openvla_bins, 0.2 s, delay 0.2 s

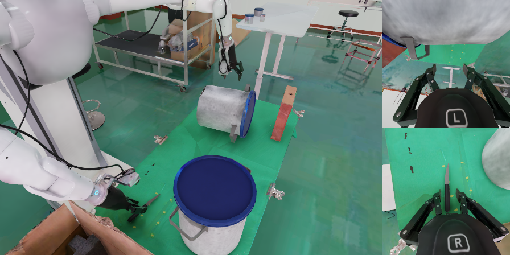R -201 311 895, 37 45 81, 77 34 -54, 45. L 230 -275 1279, 26 56 79, -89 -18 42, 80. Camera 841, 0 -77 -64

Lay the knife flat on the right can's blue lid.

128 130 130 127 128 128 74 128 128 128 128 128 128 211
